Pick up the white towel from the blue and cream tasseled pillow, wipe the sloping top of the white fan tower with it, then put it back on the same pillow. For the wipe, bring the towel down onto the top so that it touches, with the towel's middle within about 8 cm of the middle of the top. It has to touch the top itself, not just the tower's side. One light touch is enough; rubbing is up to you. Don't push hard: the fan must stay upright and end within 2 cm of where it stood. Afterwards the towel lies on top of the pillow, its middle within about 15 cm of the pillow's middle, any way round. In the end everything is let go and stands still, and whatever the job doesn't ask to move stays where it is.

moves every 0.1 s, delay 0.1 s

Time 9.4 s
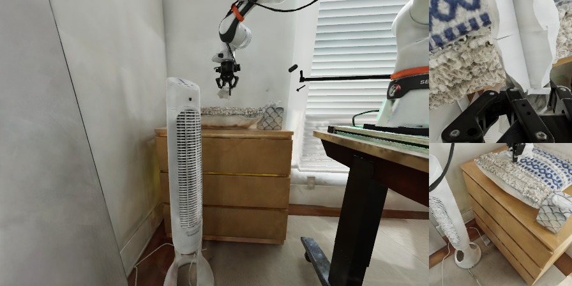C512 R522474474500600500593500464034e602371392

R504498498
R503498499
R503498499
R503498499
R503498499
R503498499
R503498499
R502498499
R501498499
hold
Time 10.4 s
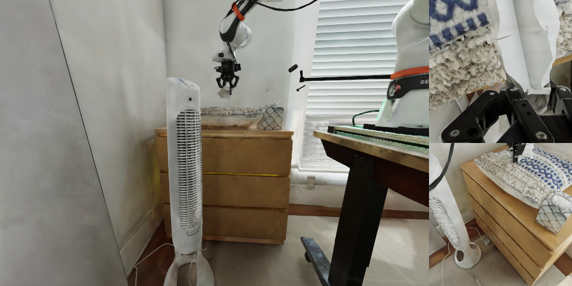C512 R523474473501600500593499464034e602370392

hold
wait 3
R494489489501500501490
R488478477
R480465461504500503490
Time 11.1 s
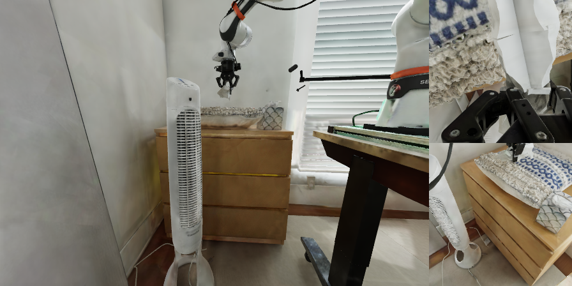C512 R521472471500600500593500464034e603369390

R476457450506500504490
R477460448506500505490
R479466452506500506490
R482474459506500506490
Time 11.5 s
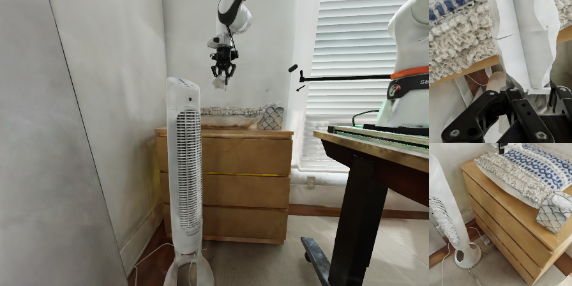C512 R513459456498600506593504464034e607363383

R488485474505500505490
R486488474505500505490
R483488472506500506490
R479486467507500506490
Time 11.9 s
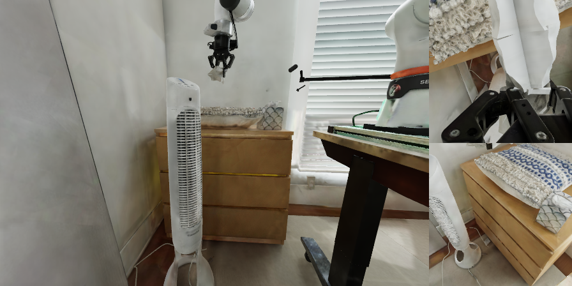C512 R510454447495599511593509464034e611359377

R482488471506500505490
R481488469506500506490
R480489468506500506490
R478489465506500507490
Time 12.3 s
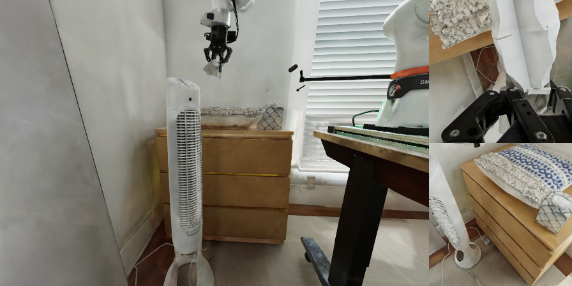C512 R504450437492598517593514465034e613356373

R481491471505500506490
R480492470505500506490
R479493469506500506490
R477493465507500506490
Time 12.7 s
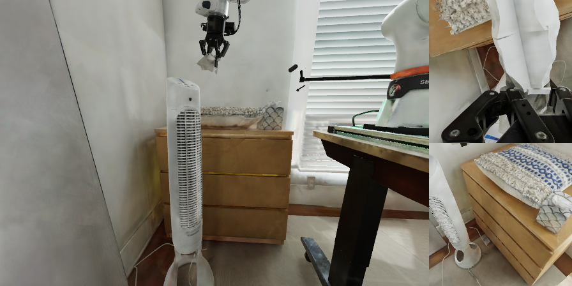C512 R499448427488597522592519466034e615355370

R480494470505500506490
R479495468505500506490
R478495468505500506490
R475495464506500506490
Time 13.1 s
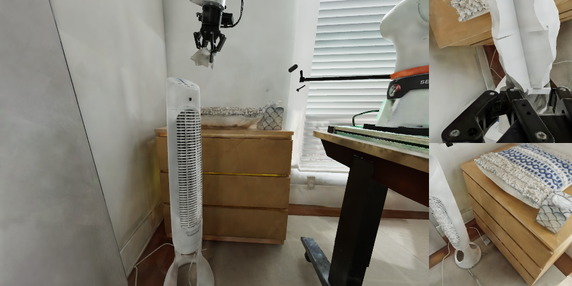C512 R494446416485595527591524467034e615354367

R479496471504499505490
R477499469504499505490
R475501469504500506490
R471504466505500506490
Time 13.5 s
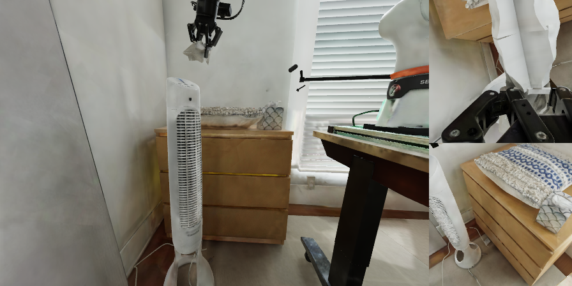C512 R489445406482593532590529468034e615354364

R474505472504500505490
R472512473503499504490
R471516478502500504490
R469518481502500504490
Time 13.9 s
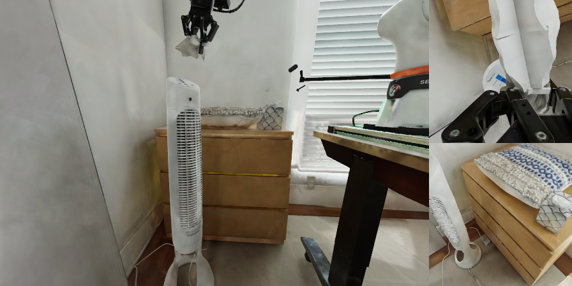C512 R485447396479591535590532470034e613355362

R469518483502500503490
R472514488502500503490
R474513492502500503490
R476512495
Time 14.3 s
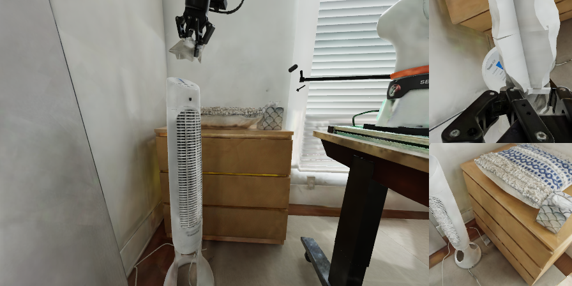C512 R482451391478591537589533470034e610357360

R477512496
R478512497
R478512497
R479512497
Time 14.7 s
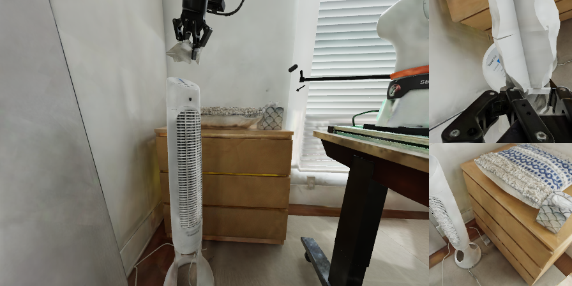C512 R480453390478590537589534470034e608358360

R479512496
R480510497
R481507498
R482505499
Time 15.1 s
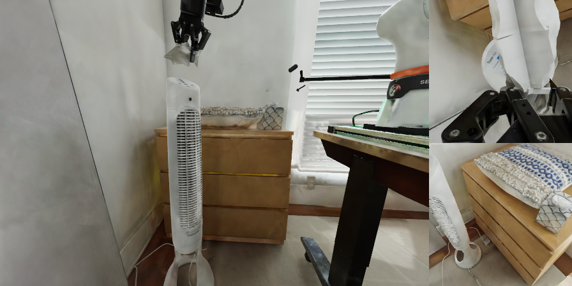C512 R479456389478590537589534470034e606359360

R483504500
R484503500
R486504500
R490504501
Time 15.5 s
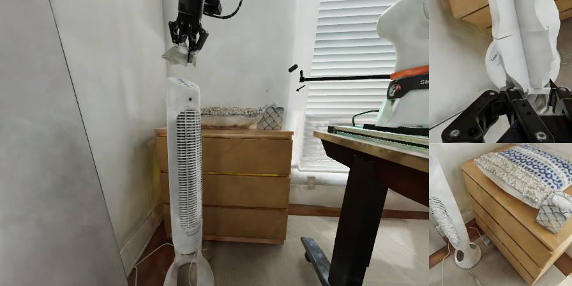C512 R477456389477590537589535470033e605360359

R493502501
R495501501
R496500501
R496501501
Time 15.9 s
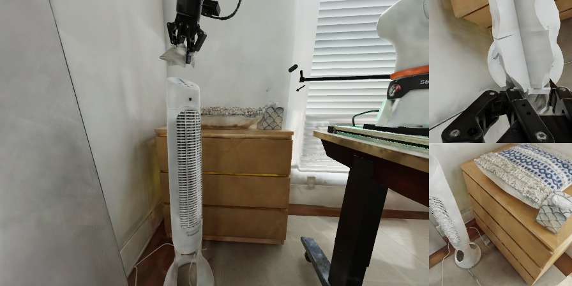C512 R476456389477590537589535470033e604361359

R496501501
R496501501
R496501501
R496501501
R497501501
R498501501
R499501502
hold
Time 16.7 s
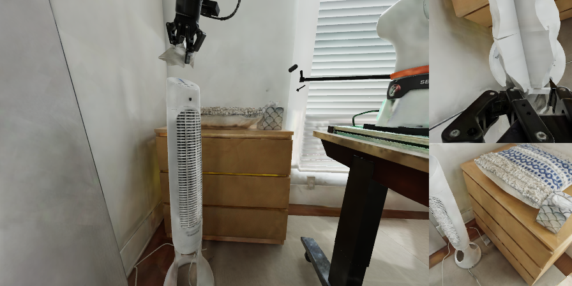C512 R475457389476590537589536470033e603361359

hold
hold
hold
hold
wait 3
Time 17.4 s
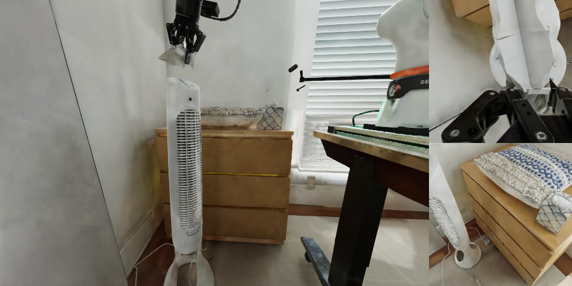C512 R475457389476590537588536470033e603361360

hold
R499502500
R498505502
R498507503
R498508504
R497509504
R497508503
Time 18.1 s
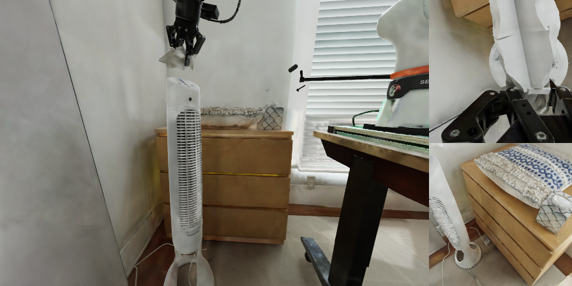C512 R474459390476590537588536470033e602362360

R497508503
R497508503
R497507503
R497507504
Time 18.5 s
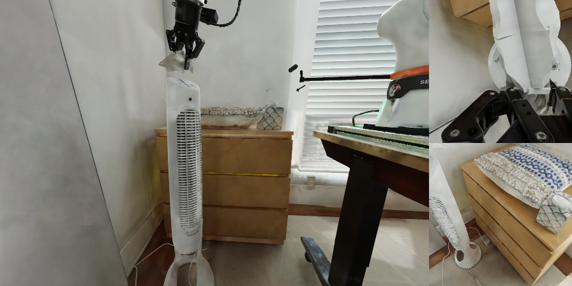C512 R474462391476590537589536470033e601363360

R497508504
R497507504
R497508504
R497508504
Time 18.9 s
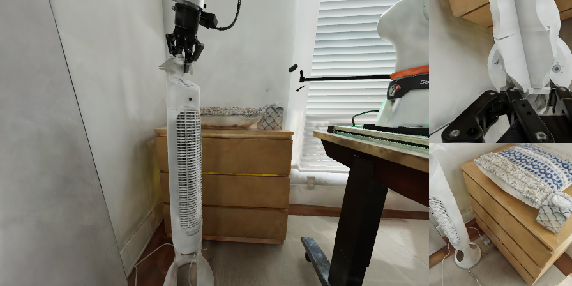C512 R473464392476590537589536470033e600364360

R497507504
R497508504
R497508504
R497507504
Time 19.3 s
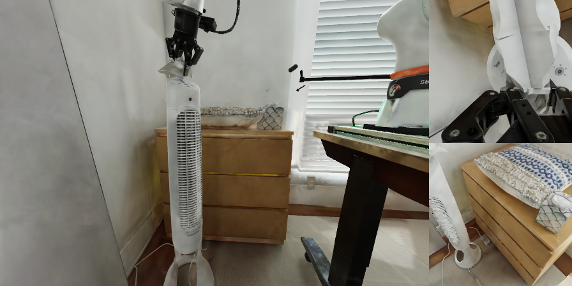C512 R472466393476590537589536470033e598365361

R497507504
R497508505
R498509505
R499511507
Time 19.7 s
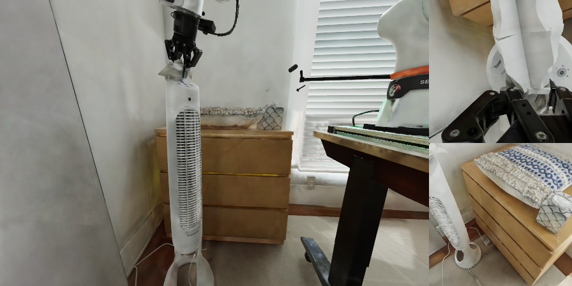C512 R471467393475590537588536470033e597366361

R500513508
R501514509
R500500500500500500490
R500500500
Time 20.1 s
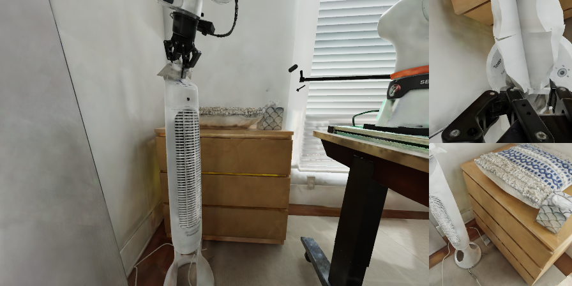C512 R470467393474589537588537471033e597366361

hold
hold
R504504497
R507506493
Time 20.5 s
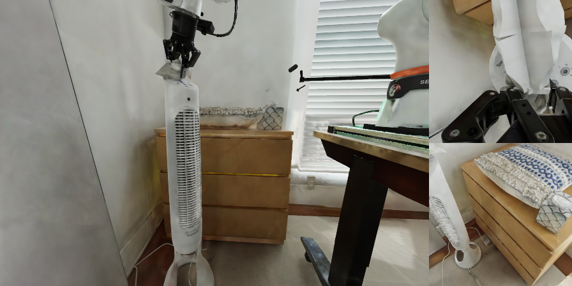C512 R470467392474589537588537471033e597366361

R510508490
R512510488
R513510488
R512508490
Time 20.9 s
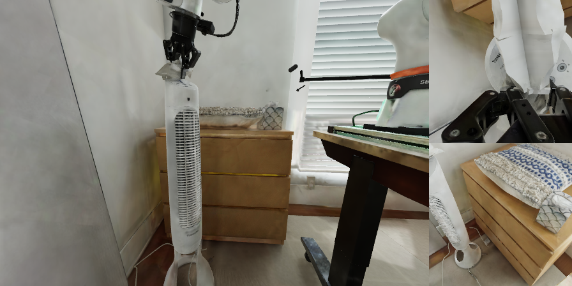C512 R470468390474589537588537471033e597366360

R513508489
R514508489
R515508488
R516508489
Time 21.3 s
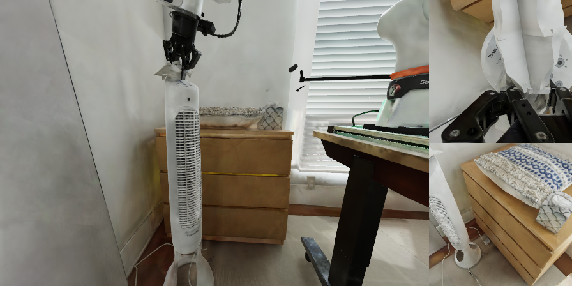C512 R471469388474589537588538471033e597366360

R515506492
R515505494
R514504496
R514504496
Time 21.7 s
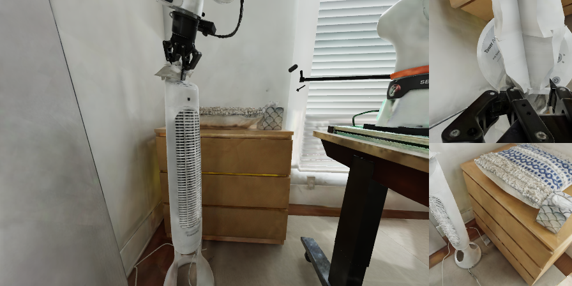C512 R471470387474589537588538471033e597366359

R514504496
R514504496
R514504496
R514504496
R513503497
R510501500
R506500502
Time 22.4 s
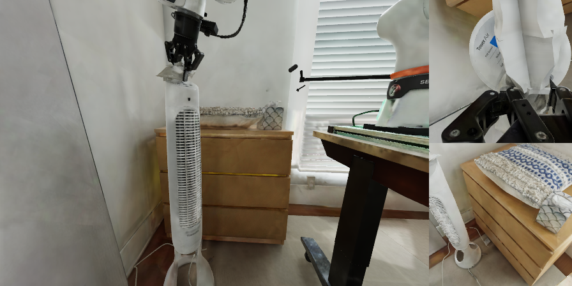C512 R474471386475590537588537471033e598365359

R502499503
R500499503
R499499503
R498498503
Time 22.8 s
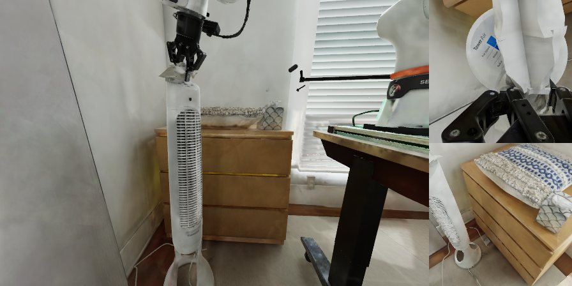C512 R475471386475590536588537471033e599364359

R498498503
R498498503
R498498503
R498498503
R498498503
R498498503
R498498503
R498499503
R498499502
R498499501
R498499500
R498499500
R500484497
R502469494
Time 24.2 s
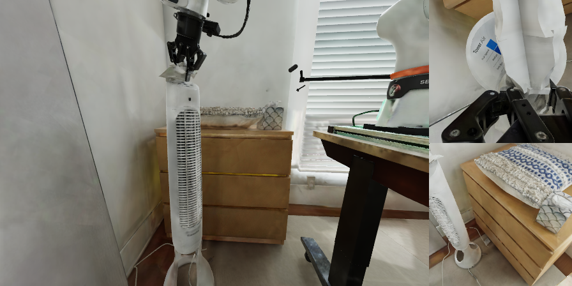C512 R475471386475590537588537471033e600364359

R507449494
R512433494
R520431507
R526435521497498498490
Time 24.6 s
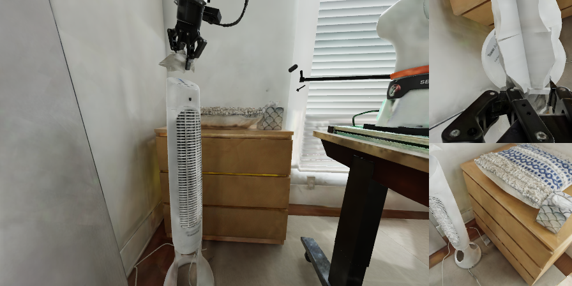C512 R477453389474589539587539470033e606359360

R529457532496498497490
R529478538495498497490
R527494539495497497490
R519502524495497497490
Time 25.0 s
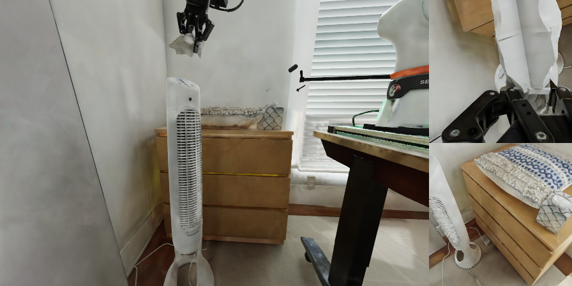C512 R484444401476589538588536468033e613355363

R516504521495497498490
R513504523495496499490
R514504529494496500490
R510502522495497501490
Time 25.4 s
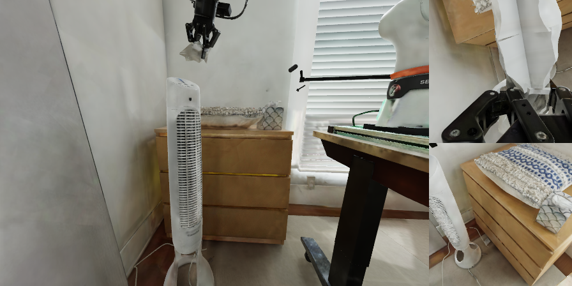C512 R489447411479591536589533468033e615355365

R511502525495497501490
R512502525495497501490
R513503530494496500490
R510501522495496501490
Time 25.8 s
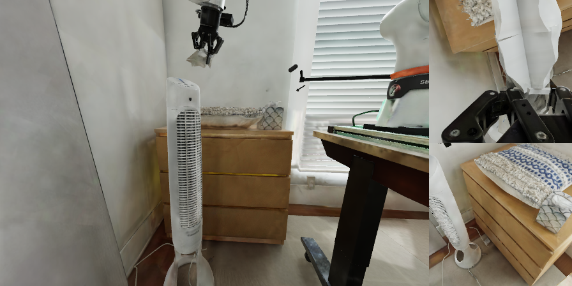C512 R493448421481592533589531466033e615354368

R509501524495496501490
R509502526495497501490
R510504531495497500490
R507503524496497501490
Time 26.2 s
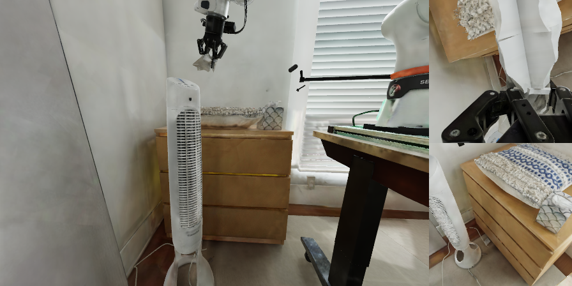C512 R498449431482593531590529466033e616354370

R506504526496497501490
R505506528495496501490
R506507534495496501490
R502506527496497501490
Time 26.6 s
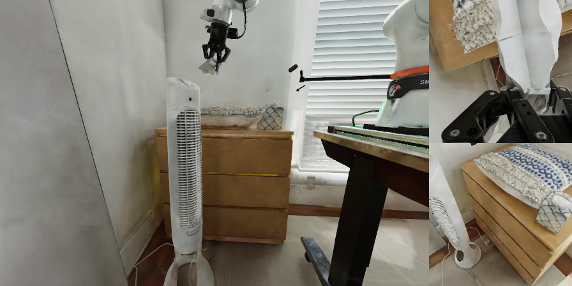C512 R503450441483595528590526465033e616355373

R500506530497497501490
R498505532496497501490
R499506538496497501490
R497505531496497501490
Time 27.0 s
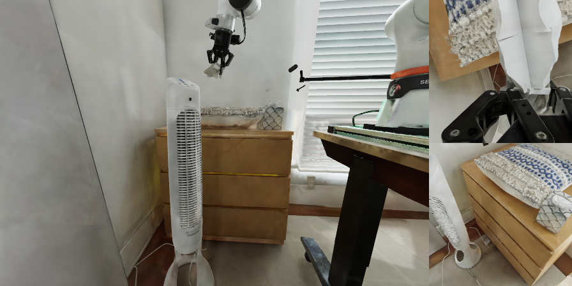C512 R507452451484595525590525465033e616356376

R499505533496497500490
R500505533496497500490
R502506538495497499490
R499504529496497499490
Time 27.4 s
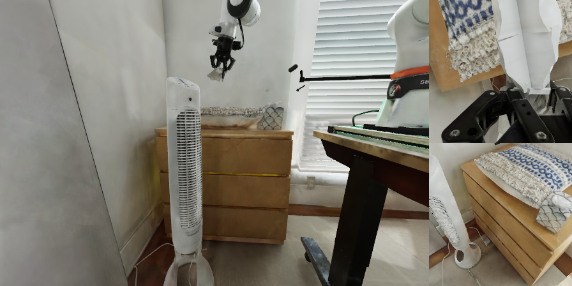C512 R511454462484596524590523464033e614358380

R499505531496497500490
R499506533496497500490
R501507538495497500490
R499505530495497500490
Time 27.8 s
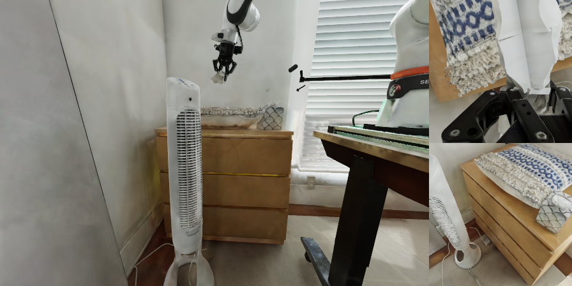C512 R515455472486597522591521464033e612360384

R499507532495497500490
R498509533495497500490
R499511538495497500490
R495509529496497501490
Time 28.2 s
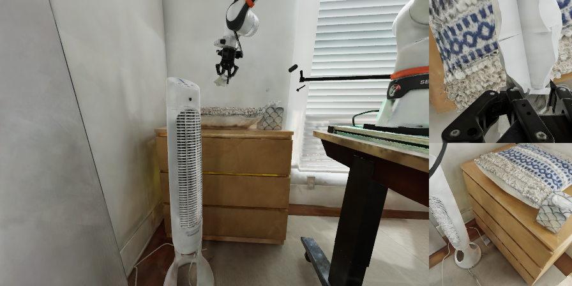C512 R520457483488597520591519463033e610363389

R495513531496497501490
R494516531496497501490
R495519535495497501490
R493515528495497502490
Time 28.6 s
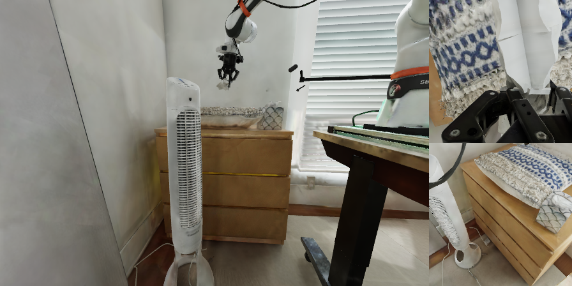C512 R523461493490598519591517463033e607368395

R492521528496497502490
R491526528496497503490
R490531530496497503490
R489525522497497503490
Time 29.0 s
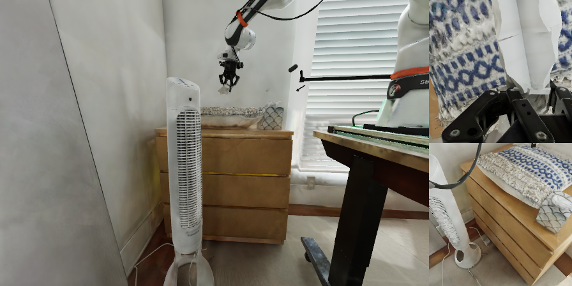C512 R525468502490598517591516462033e605374400

R487527520497497503490
R485527515497497504490
R483526513498496504490
R484525513498497504490
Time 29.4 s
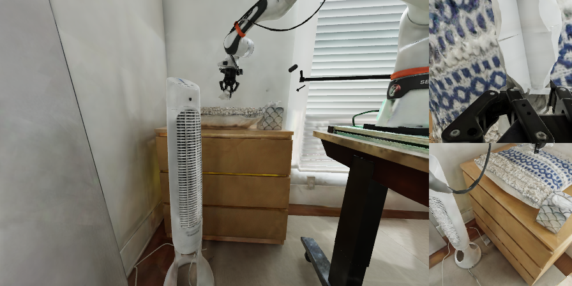C512 R526476507492598516592514463033e602380405

R484519511498497505490
R483516509498497505490
R483513508499497505490
R484512506499497505490
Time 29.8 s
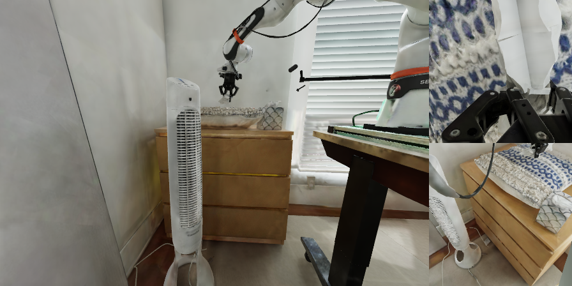C512 R525481509492598516592513463033e601384408

R484511505499497505490
R485511505499497505490
R485511505499498506490
R485511505499498506490
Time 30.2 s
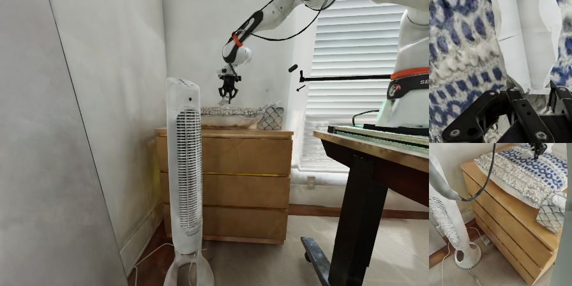C512 R525484510492598516592513463033e600386409

R486508504498498505490
R486506503498498505490
R486503502498497505490
R486502501498497505490
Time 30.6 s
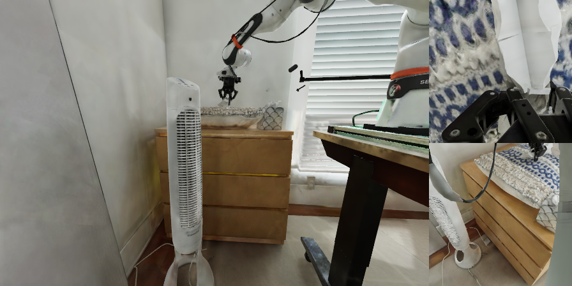C512 R525486510492598516592514463033e600387409

R487502501498498505490
R487502501498498505490
R488502501498498505490
R488502501498498505490
R488502501498498505490
R488502501498498505490
R487502501498498505490
R489502502499498504490
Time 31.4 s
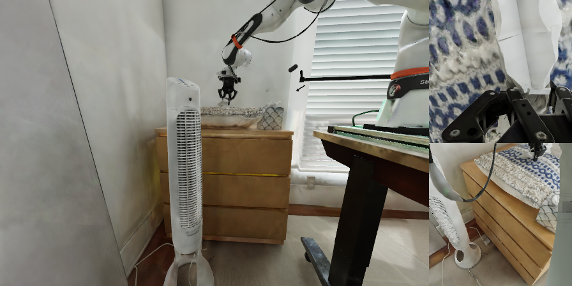C512 R523486510490598515592515463033e600388410

R493502502499498503490
R494502501
R495501501
R495501501
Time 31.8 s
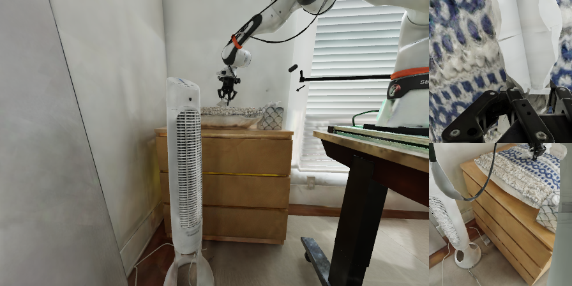C512 R522486510488598515592516464033e600388410

R495501500
R496501500
R496501500
R496501500
R496501500
R496501500
R496501500
R497501500
R498501501
hold
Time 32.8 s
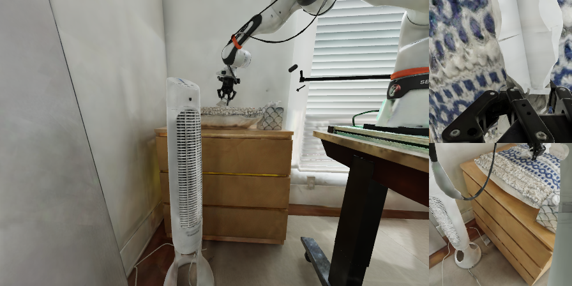C512 R522486510487598514592517465033e600389411

hold
hold
hold
R499501500501500500540
R499501500501500500540
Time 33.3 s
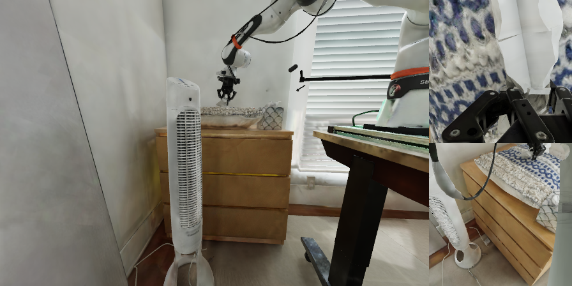C512 R521486511487598514592518465037e600389411

R500501499500500500540
R500500499500500499540
R501499499500500499538
R500499499500500499529
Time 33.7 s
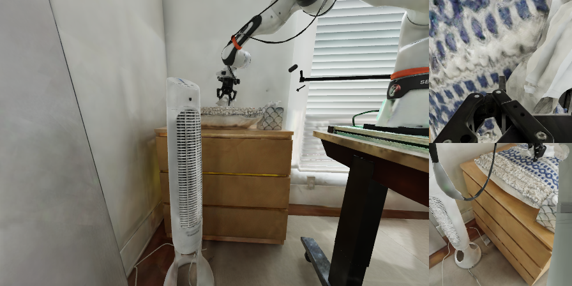C512 R521487511487598514592518465068e600389411

R501499499500500499520
R501499499500500499511
hold
R501498499
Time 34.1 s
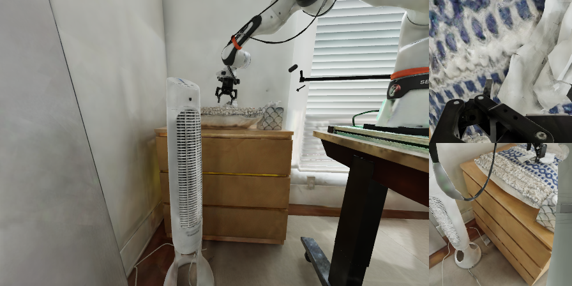C512 R521487511487598514592518465088e600389411

R501498499
R501498499
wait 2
R501499499
R501499499
R503486496
R505472494
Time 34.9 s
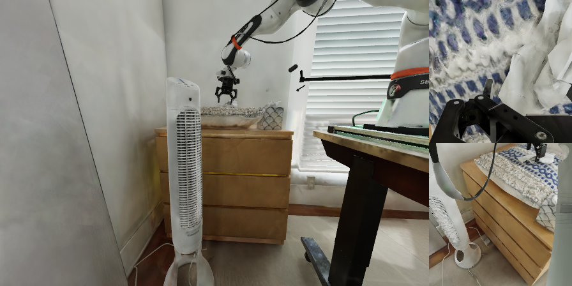C512 R521486511486598515592518465088e600389411

R509452490
R513435486
R516427484
R519427483
